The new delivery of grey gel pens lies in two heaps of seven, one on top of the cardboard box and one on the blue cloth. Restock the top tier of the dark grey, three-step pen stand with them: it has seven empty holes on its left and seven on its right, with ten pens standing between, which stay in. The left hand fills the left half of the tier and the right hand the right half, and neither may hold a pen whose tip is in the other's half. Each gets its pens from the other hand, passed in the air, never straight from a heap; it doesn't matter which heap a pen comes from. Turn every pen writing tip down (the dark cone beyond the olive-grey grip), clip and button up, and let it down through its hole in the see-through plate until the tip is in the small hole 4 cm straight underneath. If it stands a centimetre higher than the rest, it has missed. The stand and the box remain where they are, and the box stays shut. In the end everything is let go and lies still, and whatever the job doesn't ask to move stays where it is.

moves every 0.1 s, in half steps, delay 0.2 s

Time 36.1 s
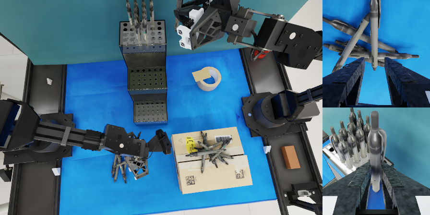C573 R508582333429535562566502575008 L471675251478597490540499408022

R502496500
hold
hold
hold
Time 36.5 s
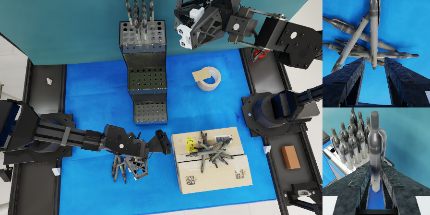C573 R508581333429534562566502575008 L471675251478597490540500408022

R483510506
R469514510502502500492
R450530518
R445536522502502496492
R449532524
R468520516
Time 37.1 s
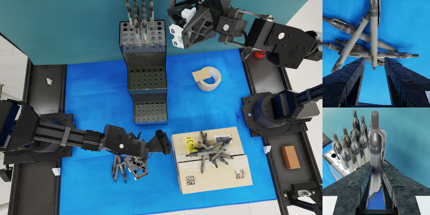C573 R503583335429533562566502575008 L471675251478597490540500408022

R474516515
R476514515
R478516520
R480514516
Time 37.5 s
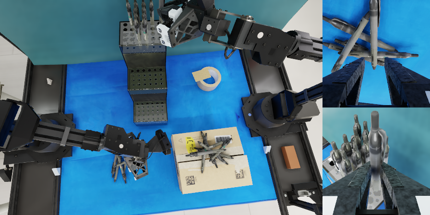C573 R498586338429533563567501574008 L471675251478597490540499408022

R480512514
R487512509
R487512509
R487510509
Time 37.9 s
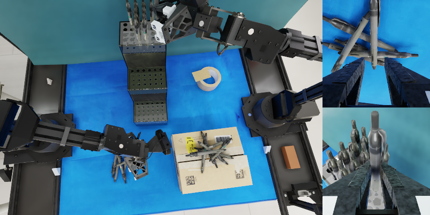C573 R495587341430533563567502574008 L471675251478597490540499408022

R483510510
R487512509
R489512505
R494508501
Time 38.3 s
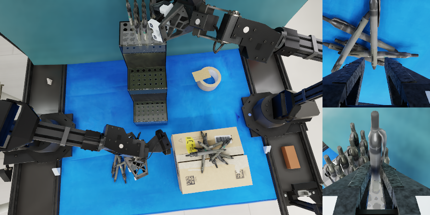C573 R493587343430533563567502574008 L471675251478597490540499408022

R494506499
R496508502
R496508500
R498506500
hold
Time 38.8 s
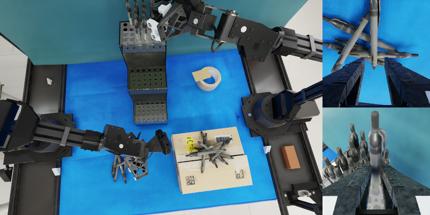C573 R493588343430533563567502574008 L471675251478597490540499408022

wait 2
R496504502 L494504499
R496502504 L493508495
R496502504 L491510495
R498506504 L493510495
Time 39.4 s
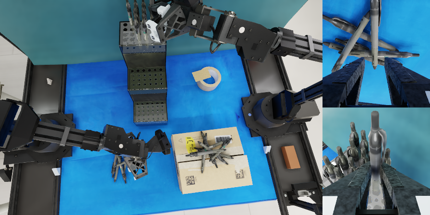C573 R492589343430534563567501574008 L470675251478597490540500408022

R500508504 L491512493500500498500
R500510500 L491510495
R500516500 L493510495
R502524502 L491512495502500498500
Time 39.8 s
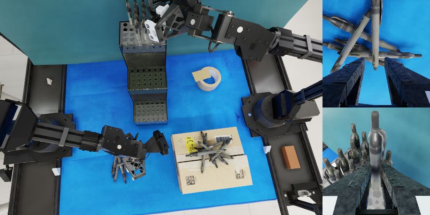C573 R491589344429533563567501575008 L468677250478597490540500408022

R504522502 L493510495
R504522502 L493510495
R504522500 L491510495500500496500
R504520500 L492512497
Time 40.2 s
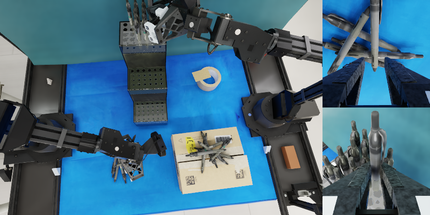C573 R491590344429533563567501575008 L467679250479597490540500409022

R506514501 L494508497
R504512500 L498504498
R504508500
R504508500
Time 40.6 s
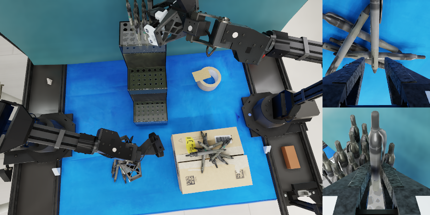C573 R491592344429533563567501575008 L466680249480598491541499409022

R504508500
R506502501
R504500500
R504498500
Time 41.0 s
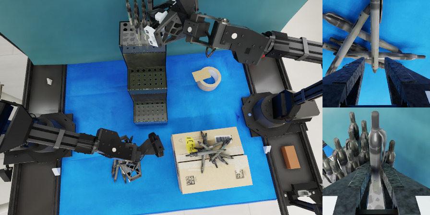C573 R491594344430534563567501574008 L466680249480598491541499409022

R504496500
R504496502
R502496500
hold
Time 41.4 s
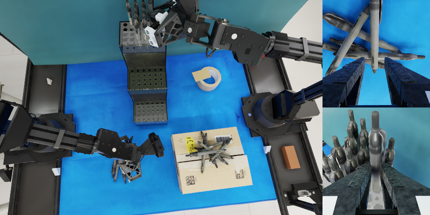C573 R491594344430534563567501574008 L466680249480598491541499409022

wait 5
R500500500500502498492 L496506498
R500502500 L493510495
R500500498502500498492 L491510495502502500500
R496504498 L491510495
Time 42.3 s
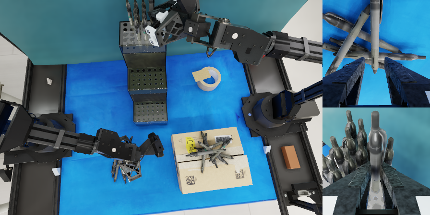C573 R492594344430534563567500574008 L465681249480598491540499409022

R498508500 L491512495
R496508498 L493510495
R500514496 L493510495500500498500
R500518496 L490512497
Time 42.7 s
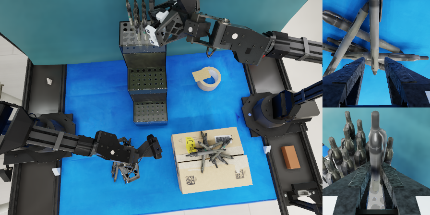C573 R492594345431533564568500574008 L464682248480598492540500408022

R500520498 L491510495
R500524498 L494510497
R500530498 L496510498
R500532498 L498508498
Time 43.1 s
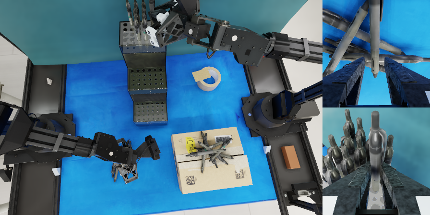C573 R492594345430532564567500574008 L462685248481598492539500408022

R500500500500500500492 L500500500
R500500500 L500500500
hold
hold
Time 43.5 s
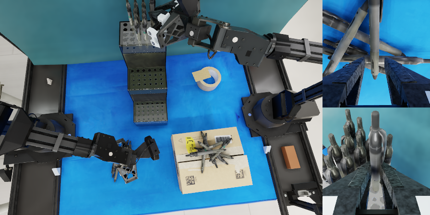C573 R492594344429531564567500574008 L462685247481598492539500408022

R498494498 L500506500
R498490496 L498512498500500498500
R496490498 L496512500
R496490498498500498492 L496516498
R493488495 L498518498
R493490495 L498518500
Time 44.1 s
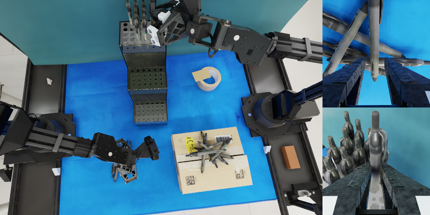C573 R493593345430532564568501574008 L462686247483598492540500408022

R492502497 L496516500
R490514497 L494512499
R492516497 L496510500
R492518499 L496508500
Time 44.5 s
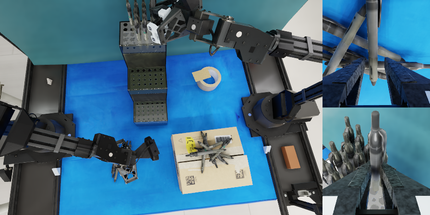C573 R493591345430532564568501574008 L462688247483598492539499408022

R494516499 L496508502
R494516497 L496508502
R494516497 L496506500
R494512499 L498504500
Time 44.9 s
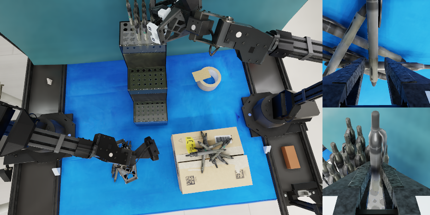C573 R493591344430531564567502574008 L462688247483598492539500408022

R496510500
R498506496
hold
hold
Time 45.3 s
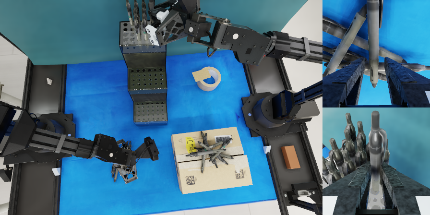C573 R492593345430533564568501574008 L462689247482598492540500408022

R500496498
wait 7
R500500500498502500492
R500504500
R500508500
R498512500
R498516500
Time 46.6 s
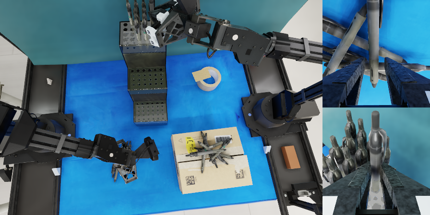C573 R492594344430533564568501574008 L461689247482598492540500408022

R500518502
R498518500
R500518502
R500518502
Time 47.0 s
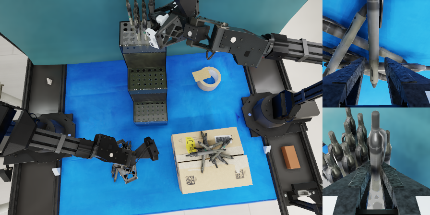C573 R492596344430533564568501573008 L461689247482598492540500408022

R502516502
R502516502
R502514500498500500492
R500516502
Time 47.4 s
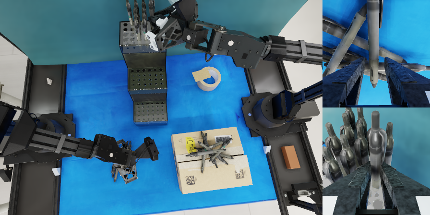C573 R492598344430533564568501574008 L461689247482598492540500408022

R502514500
R502516502
R502516502
R502516502
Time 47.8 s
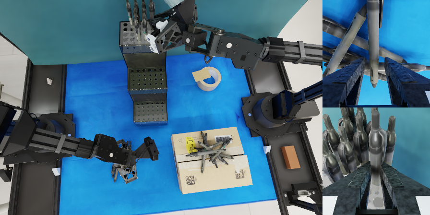C573 R492601344431534563568501574008 L461689247482598492540500408022

R502516502
R502512500
R502510502
R502504500
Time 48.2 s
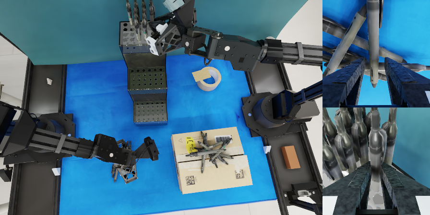C573 R492603344431534563568501573008 L461689247482598492540500408022

R502502500
hold
R502502502
hold
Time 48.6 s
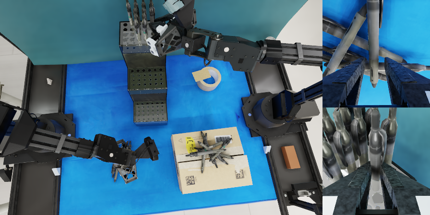C573 R492604344431534564568501574008 L461689247482598492540500408022

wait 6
R502500502500500500514 L502502500
R502500502500500498510 L500508500
R502502502500500498506 L502506500498500500478
L500504498498500500478
R500494502 L500502500500500500490
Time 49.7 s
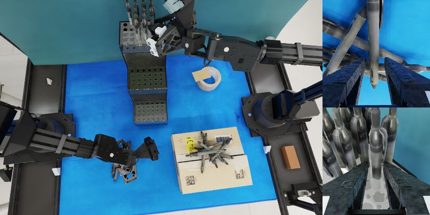C573 R492604344430535563568502574017 L462689247482598492540500408016

R500496502 L500502500500500500492
L500502500500500500492
R500494502 L498502502500500500492
R509496493 L502490500
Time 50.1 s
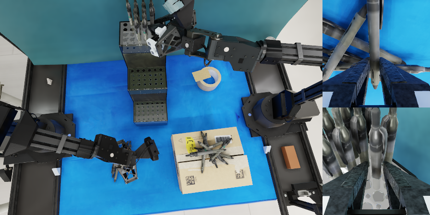C573 R492605344431535563568502574017 L462689247482598492540500408009

R518492484 L502478502
R533490462 L505454505500500498492
R541490438 L515430506499502494492
R537494422 L531424512496502481492
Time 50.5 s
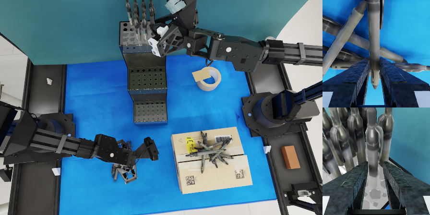C573 R494604343431535564568501573017 L461688247481598492540500408009

R530498417 L540428519495504473492
R521502428 L542442523497502473492
R514508435500500502500 L547438528498504468492
R511512439502502504500 L553430532497506459492
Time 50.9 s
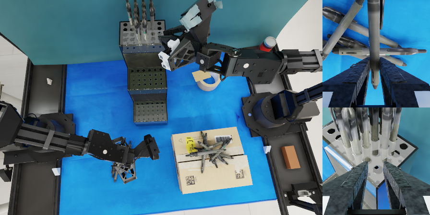C573 R500602331431534563568502574017 L464679248488599491538496407009

R507510457 L541444527498504468492
R505510458502500502500 L536444532500502468492
R505510458502502504500 L534438534500506466492
R504510464 L529446530502504470492
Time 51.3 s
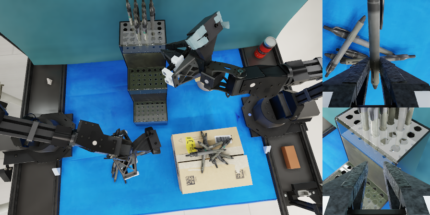C573 R501603322430533564568503573017 L471670252506599489533488406009

R503510460502500504500 L526444533503502470492
R505512458501502508500 L528434536504506466492
R504514462 L524444533503504470492
R503512458504500504500 L522440537504502468492
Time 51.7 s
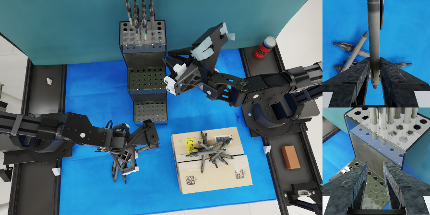C573 R502602316430530564569507572017 L476661257523597490527483405009

R503512458503500506500 L522434539506504466492
R502514462504500504500 L518440534507504471492
R503514458505498505505 L516438536507502471492
R505512456505498509505 L515430540510502467492
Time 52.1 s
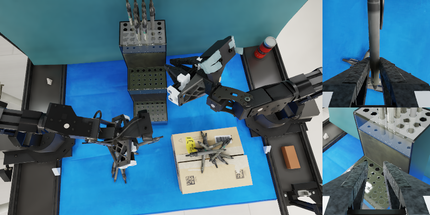C573 R504602310428526565569511572017 L480651262539591491521481404009

R503512460503498506500 L514438536507502471492
R503510460503498506500 L510436537509502471492
R505508458505500509500 L507428539512502467492
R507510461505498509500 L506436535511502471492
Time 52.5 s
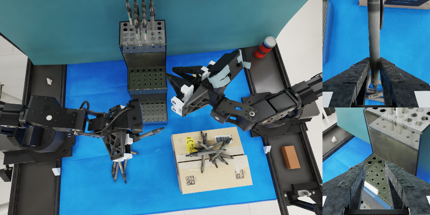C573 R505602304427521565568515572021 L482640267554584494516482403009

R507510459505498509500 L504434537513500471492
R507508457503498510500 L501430540514500469492
R507506461503498508500 L500436534513500471492
R507508459505496509500 L496434538513500471492
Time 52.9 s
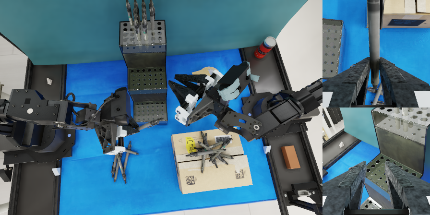C573 R507601298425516565566520572021 L482629272567574498512486402009

R509506459505496511500 L494430538515500472492
R506508462505496509500 L494436534513498473492
R509506459503496510505 L498436534515498474492
R513504455503496512505 L504432535517498474492
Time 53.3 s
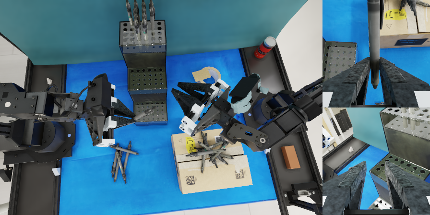C573 R508600292423510563564525573021 L481618278579562503509492401009

R516500450504494515500 L533446530512498481492
R516500450504494515500 L559456525508498487492
R512500453502492516500 L579468517505500493492
R509502455502494514500 L583470516503500494492
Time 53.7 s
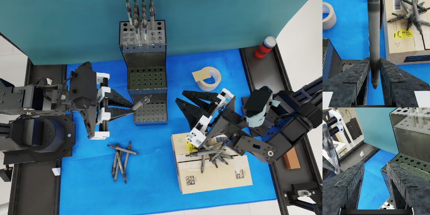C573 R511598285421504561559531574025 L483609282585552507509498400009

R483504474503496510500 L563476513
R459506491504496504500 L543480513
R462506500 L525482511
R464502514 L515484512
